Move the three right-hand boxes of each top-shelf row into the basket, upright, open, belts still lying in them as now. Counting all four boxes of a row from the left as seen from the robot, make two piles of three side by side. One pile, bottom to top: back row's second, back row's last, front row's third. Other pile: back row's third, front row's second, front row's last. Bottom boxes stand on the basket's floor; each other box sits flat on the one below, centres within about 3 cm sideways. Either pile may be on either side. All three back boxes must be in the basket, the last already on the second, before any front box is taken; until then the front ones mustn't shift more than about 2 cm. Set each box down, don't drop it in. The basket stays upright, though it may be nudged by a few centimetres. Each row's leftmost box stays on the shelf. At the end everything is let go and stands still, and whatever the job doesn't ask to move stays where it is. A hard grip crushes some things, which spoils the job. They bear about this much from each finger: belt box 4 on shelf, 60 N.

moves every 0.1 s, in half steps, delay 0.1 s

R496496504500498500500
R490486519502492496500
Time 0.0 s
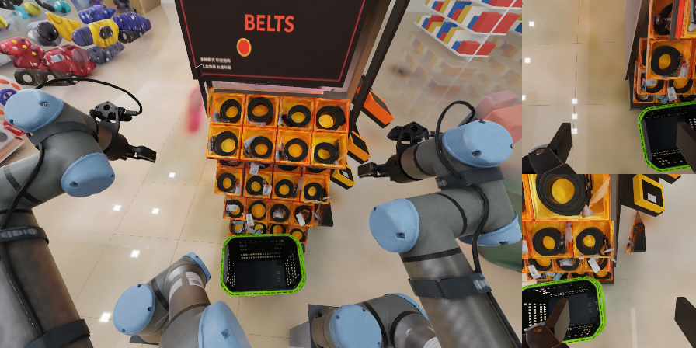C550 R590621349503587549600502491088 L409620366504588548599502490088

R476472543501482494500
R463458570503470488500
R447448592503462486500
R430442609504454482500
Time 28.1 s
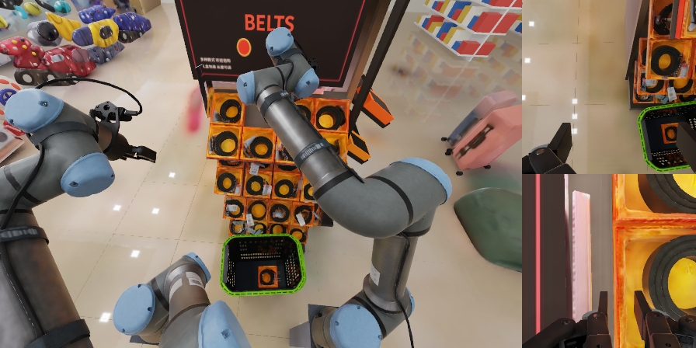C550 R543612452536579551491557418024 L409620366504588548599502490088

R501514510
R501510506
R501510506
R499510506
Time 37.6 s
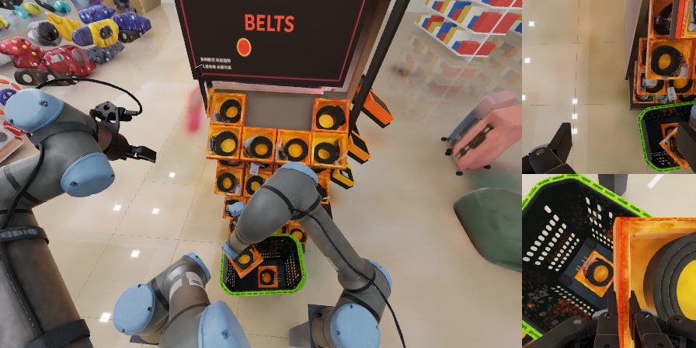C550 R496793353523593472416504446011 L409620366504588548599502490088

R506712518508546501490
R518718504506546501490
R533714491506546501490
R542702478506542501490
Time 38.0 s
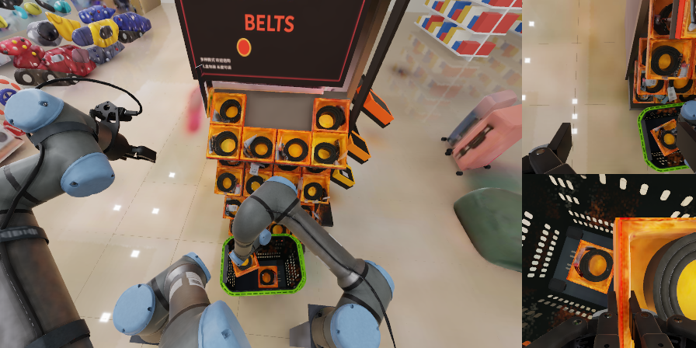C550 R499831355514595472404505471011 L409620366504588548599502490088

R549678469506538499490
R547648467504532500490
R541612470502526500490
R528570479500516502490
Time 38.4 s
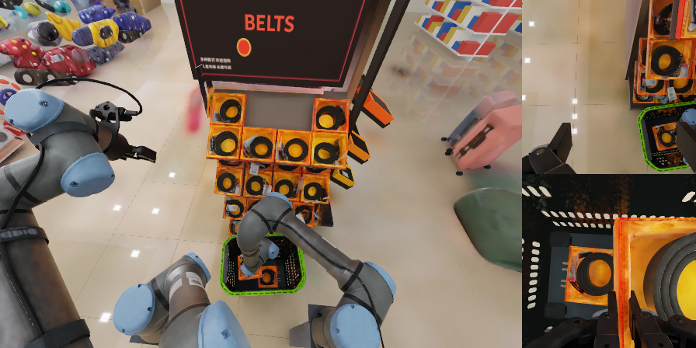C550 R507860349508596473400506493011 L409620366504588548599502490088

R513532489500508500490
R504508498
hold
hold
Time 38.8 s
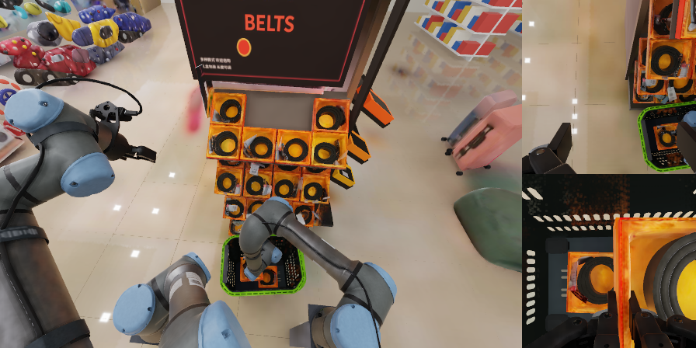C550 R508863348507596472400506496011 L409620366504588548599502490088

hold
R500508500
R492528505
R481554512
R472582519
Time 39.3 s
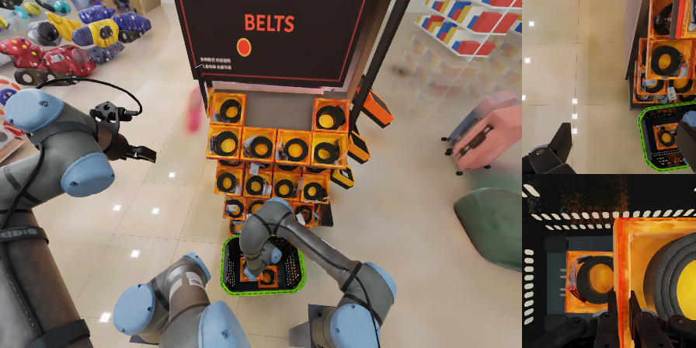C550 R507866349507596472400506496011 L409620366504588548599502490088

R468602521
R466618519500500502490
R468626517
R469630511
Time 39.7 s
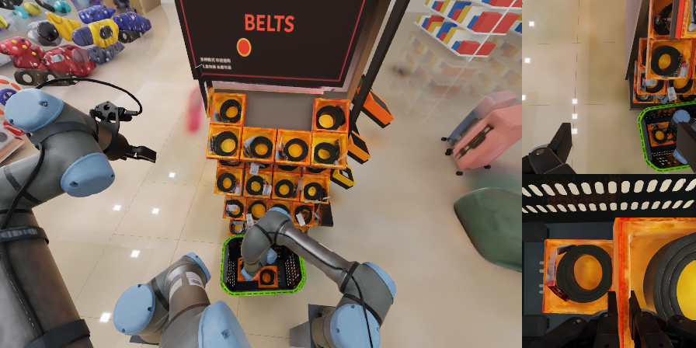C550 R501888353506596473400505496011 L409620366504588548599502490088

R477626506
R482618500
R489608495
R493594489500500502490
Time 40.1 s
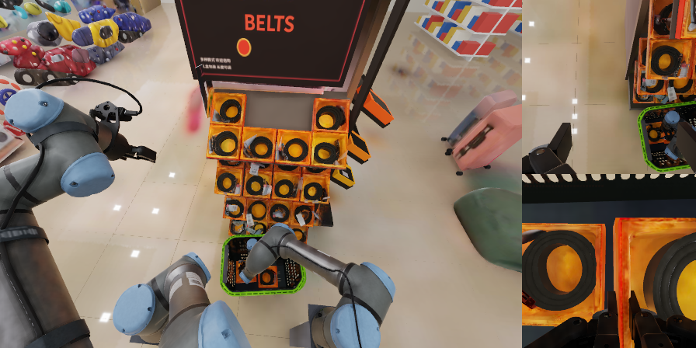C550 R497910354506596473400505496011 L409620366504588548599502490088

R499578486
R501562486
R503544488
R501526490
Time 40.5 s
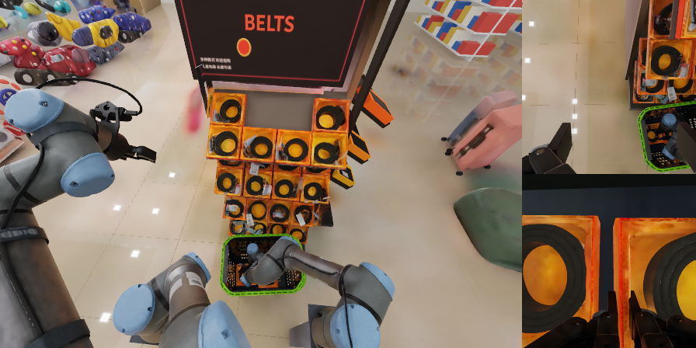C550 R497922352505596473400504496011 L409620366504588548599502490088

R501510494
hold
hold
hold
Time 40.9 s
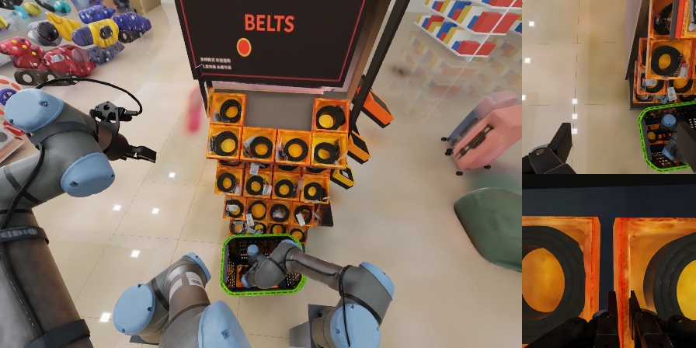C550 R497923352505596473400504496011 L409620366504588548599502490088

hold
R500502500
R500504500
R500506500
R500506500
R500506500
R500506500
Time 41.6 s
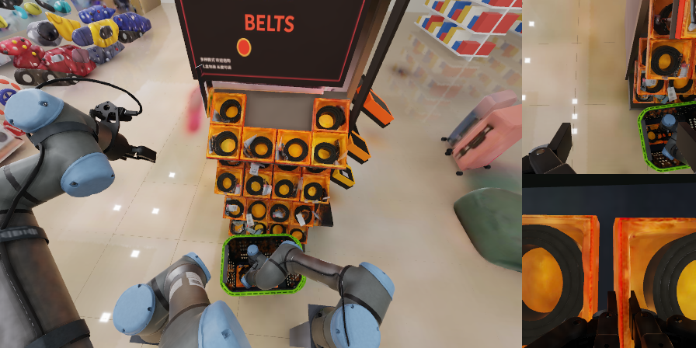C550 R497924352505596473400504496011 L409620366504588548599502490088

R502506498
R502506498
R502506498
R500506500
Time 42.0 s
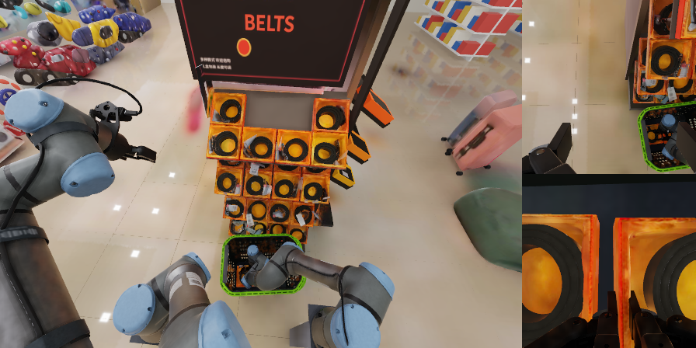C550 R497925352505596473400504496011 L409620366504588548599502490088

R500506500
R500506500
R500506500
R500506500
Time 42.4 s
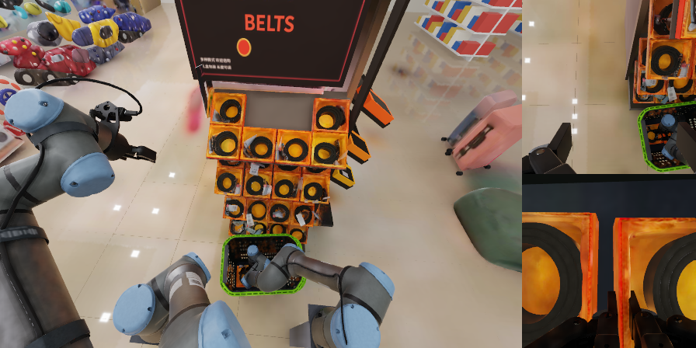C550 R497926352505596473400504496011 L409620366504588548599502490088

R500506498
R502506498
R502504498
hold
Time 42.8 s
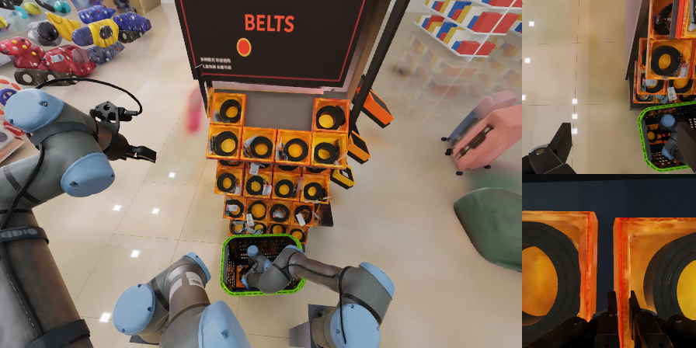C550 R497927352505596473400504496011 L409620366504588548599502490088

hold
hold
hold
R502500500500500500514
R502500500500500500513
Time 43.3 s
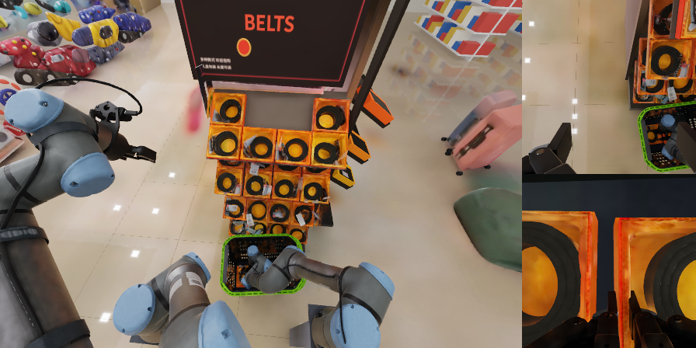C550 R497927352505596473400504496011 L409620366504588548599502490088

R500498500500500500513
R496496504500500500505
R496494502
R498492502
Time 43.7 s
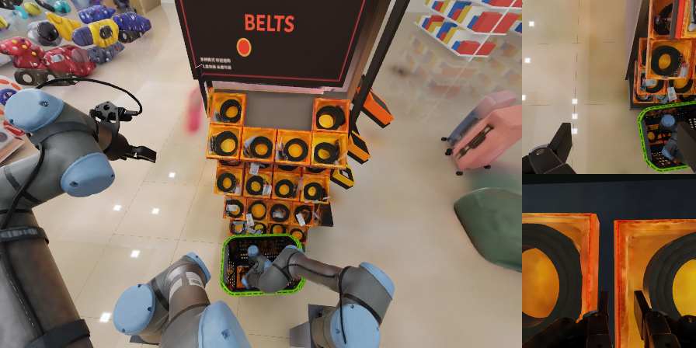C550 R497927351505596473400505496024 L409620366504588548599502490088

R500484500
R498476502
R498456502
R498442502
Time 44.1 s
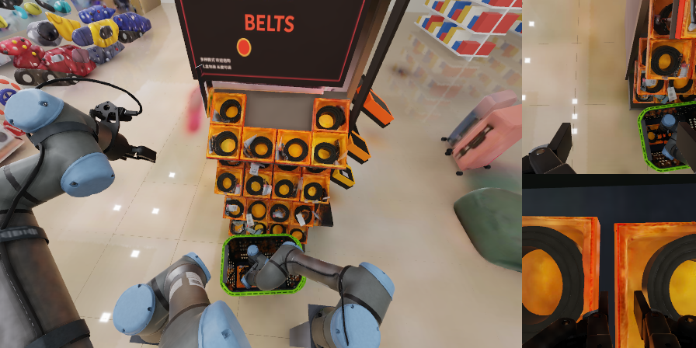C550 R497923351506596472400505496024 L409620366504588548599502490088

R500410500
R498392502
R500376502
R498378504
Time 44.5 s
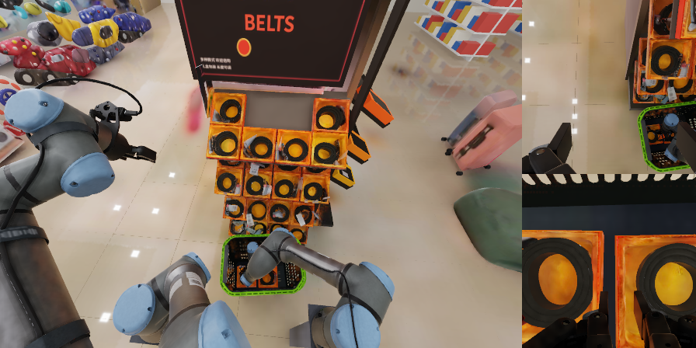C550 R497905351506596472400505496024 L409620366504588548599502490088

R504378502
R506378503
R512376503
R513378505
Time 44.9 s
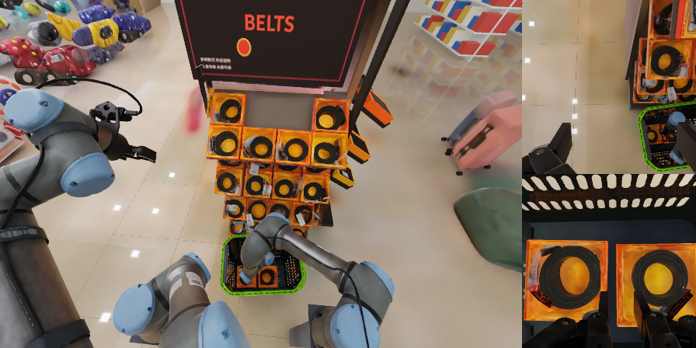C550 R498883351506596472400505496024 L409620366504588548599502490088

R518378504
R519380506
R525378506
R525380506
